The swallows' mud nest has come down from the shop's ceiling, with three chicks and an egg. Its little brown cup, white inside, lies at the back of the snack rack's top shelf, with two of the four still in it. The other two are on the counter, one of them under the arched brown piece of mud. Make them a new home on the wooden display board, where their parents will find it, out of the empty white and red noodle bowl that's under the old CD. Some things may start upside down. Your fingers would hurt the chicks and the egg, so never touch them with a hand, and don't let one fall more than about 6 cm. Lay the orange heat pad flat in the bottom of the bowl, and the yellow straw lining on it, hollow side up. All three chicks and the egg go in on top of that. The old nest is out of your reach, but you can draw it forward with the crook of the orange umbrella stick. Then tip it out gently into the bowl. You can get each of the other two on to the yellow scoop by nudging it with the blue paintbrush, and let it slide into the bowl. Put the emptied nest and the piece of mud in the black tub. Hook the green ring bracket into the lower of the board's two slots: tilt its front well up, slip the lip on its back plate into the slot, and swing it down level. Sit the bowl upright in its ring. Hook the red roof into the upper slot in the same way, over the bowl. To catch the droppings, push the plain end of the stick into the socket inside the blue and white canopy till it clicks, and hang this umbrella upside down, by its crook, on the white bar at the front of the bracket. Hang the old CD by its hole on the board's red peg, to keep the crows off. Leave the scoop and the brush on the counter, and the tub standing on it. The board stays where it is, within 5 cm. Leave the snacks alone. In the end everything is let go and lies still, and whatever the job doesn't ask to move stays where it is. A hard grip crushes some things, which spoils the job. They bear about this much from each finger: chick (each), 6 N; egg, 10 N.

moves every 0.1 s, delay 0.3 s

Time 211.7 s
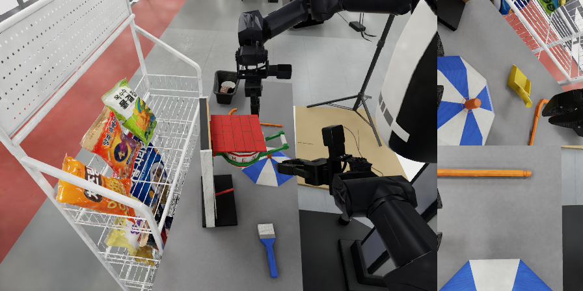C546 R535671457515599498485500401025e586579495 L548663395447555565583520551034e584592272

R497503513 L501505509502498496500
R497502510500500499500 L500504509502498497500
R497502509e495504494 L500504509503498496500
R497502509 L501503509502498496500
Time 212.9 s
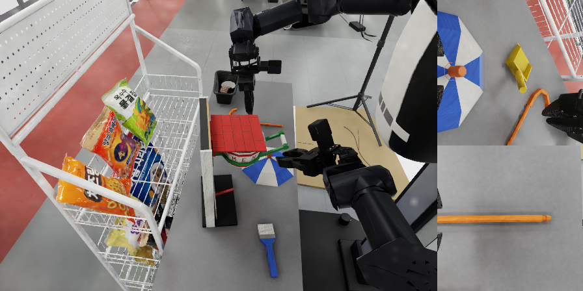C546 R533676472517599498484501401025e583580492 L551669406451558566580500560034e583602281

L497499500
L497499500
L497499500
hold
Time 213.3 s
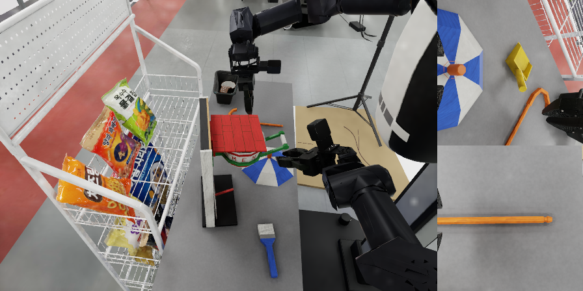C546 R532676472516599498485500401025e583580492 L551669407451558566580500560034e583603282

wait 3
R501509500 L495505506
R503519499 L491510512
R505523498 L490511514
R504520498 L492509511
R502516499 L494507509
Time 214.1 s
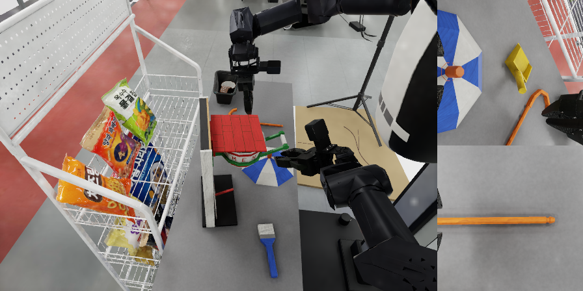C546 R532679472516599498485500401025e583581491 L548671409451558566580500560034e582604283

R502513499 L495506508
R502509499 L497504505
R501507499 L498503504
R501507499 L498503504
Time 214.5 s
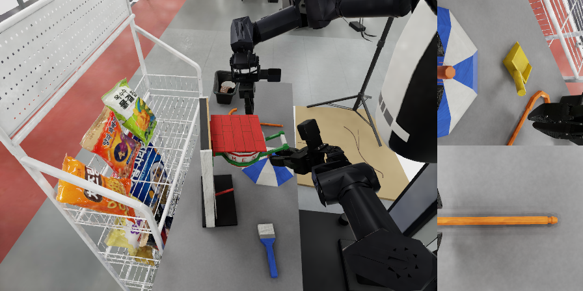C546 R534685472516599498485500401025e582584489 L546675412451558566580500560034e580606288

R501508498 L497504505
R502509499e496501495 L497504505
R502509499 L497504505
R502506501500500499475 L499502503501499500467
